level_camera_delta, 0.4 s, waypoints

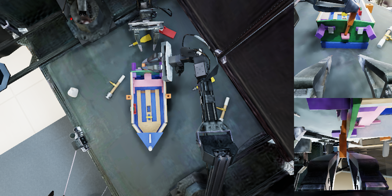R -9 734 204, -88 47 -4, 1 -5 -100, 13. L 0 791 296, 6 28 -96, -100 -4 -7, 46. Camera 863, 0 100 9, 100 0 0

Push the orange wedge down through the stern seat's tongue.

R509504501500499510487 L500500500500500500499
